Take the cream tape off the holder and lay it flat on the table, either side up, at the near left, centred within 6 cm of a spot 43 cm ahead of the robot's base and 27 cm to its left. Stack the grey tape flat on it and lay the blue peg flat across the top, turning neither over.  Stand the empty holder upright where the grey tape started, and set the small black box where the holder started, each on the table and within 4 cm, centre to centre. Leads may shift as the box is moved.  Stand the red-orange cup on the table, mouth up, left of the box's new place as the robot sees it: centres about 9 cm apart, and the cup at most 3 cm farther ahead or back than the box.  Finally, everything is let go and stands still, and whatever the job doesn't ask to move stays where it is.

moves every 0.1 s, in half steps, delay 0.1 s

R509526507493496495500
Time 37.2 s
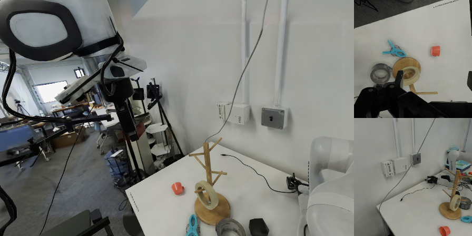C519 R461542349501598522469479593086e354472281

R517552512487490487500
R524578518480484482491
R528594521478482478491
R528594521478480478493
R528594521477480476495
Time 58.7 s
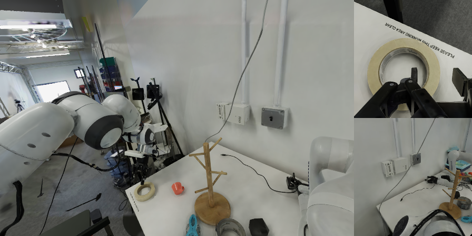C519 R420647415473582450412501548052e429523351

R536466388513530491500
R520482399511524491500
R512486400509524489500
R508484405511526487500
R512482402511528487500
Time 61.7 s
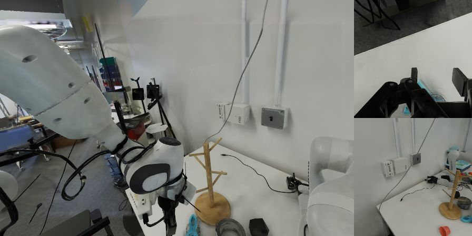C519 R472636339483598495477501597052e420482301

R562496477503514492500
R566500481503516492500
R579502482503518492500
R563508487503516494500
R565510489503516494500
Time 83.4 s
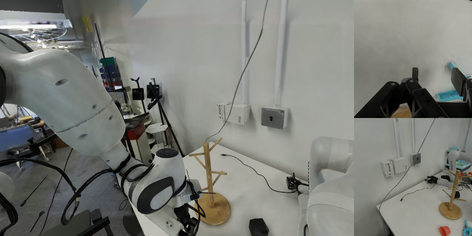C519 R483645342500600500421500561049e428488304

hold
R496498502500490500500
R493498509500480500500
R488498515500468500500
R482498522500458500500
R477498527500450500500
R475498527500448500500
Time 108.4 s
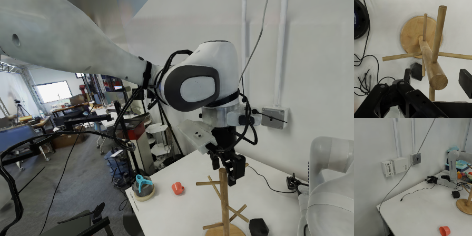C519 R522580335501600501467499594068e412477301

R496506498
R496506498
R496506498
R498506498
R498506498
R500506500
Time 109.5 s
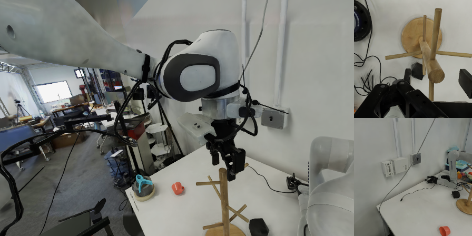C519 R522573335500600500469500595068e411477302

R530480571501530494500
R530522575501530494500
R538550578501532494504
R550560577499534492500
R556558573499532490500
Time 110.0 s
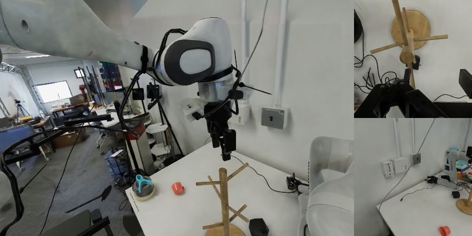C519 R524568347503600502488499599070e412477304

R562558572499534490500
R564556572499536488500
R561552564497534490500
R563554564497536488500
R567558565495538488500
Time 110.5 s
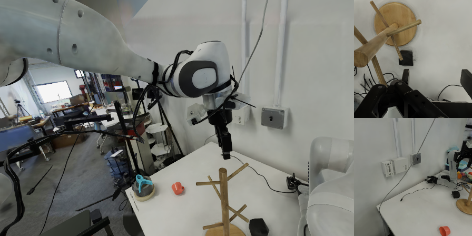C519 R531578361508600500513499599072e422484309

R562550552495532488500
R566556551495534488506
R572562551495540486506
R562550538495530488505
R568556537495534488500
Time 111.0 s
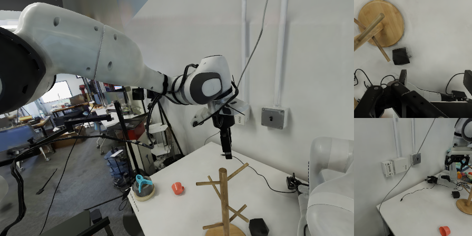C519 R539586370512599496537499593078e430492316

R572560537493538487500
R582564530491546487500
R583572527489548487500
R581576520489548487505
R580576512487550487505
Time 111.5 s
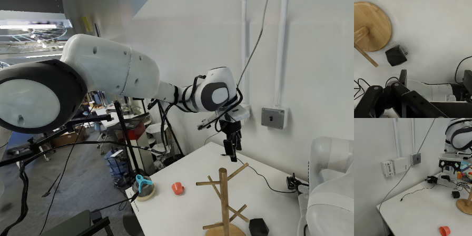C519 R549596374515598490562499579079e437505323

R571576503487550489506
R564574495485550490500
R553574486485550490500
R544574481485548490500
R531576473485548490500
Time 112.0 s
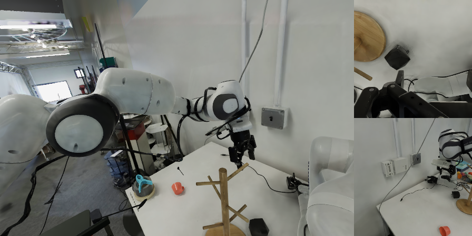C519 R558608371513597479585501553085e444522330

R521576468483548490500
R508578457483548492500
R497576452485548492500
R497556468489534493500
R488554463489532495500
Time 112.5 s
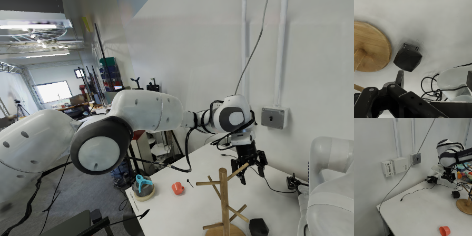C519 R558621362508594468597500524085e447533331

R481554458488534497500
R482546466490528499500
R480552466492526499500
R483552470492522499500
R483552472492520499500
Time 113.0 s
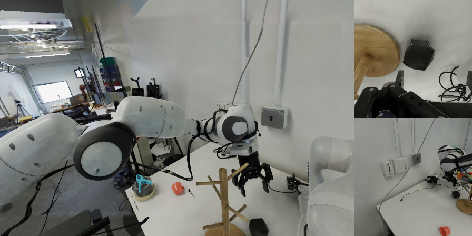C519 R556629354502593462600500505085e448537331

R483548474494518501500
R486540481496512500500
R489534487496508500500
R491530489
R491530491
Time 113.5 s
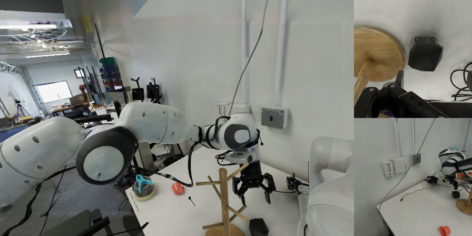C519 R555634350499592460600499496085e449539330

R493530491498502502500
R493530491
R495532490
R495530492500502500500
R498524496
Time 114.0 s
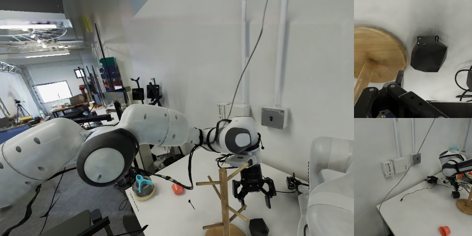C519 R554637347497591459600500494085e449541330

R498520500
R500516502
R500516504
R500516504
R500516504
R500516504
R500516504
R500514502
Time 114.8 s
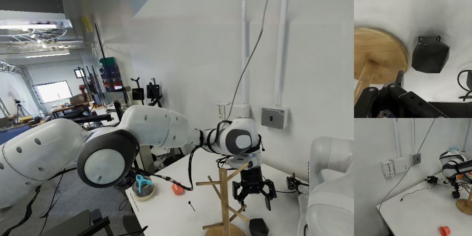C519 R553638347496591460600501492085e449541330

R500510502
R500504502
hold
hold
hold
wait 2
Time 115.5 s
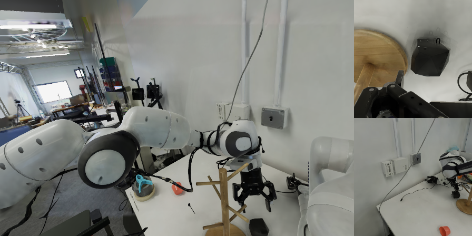C519 R554640347497591460600500493085e449542330

hold
hold
hold
hold
hold
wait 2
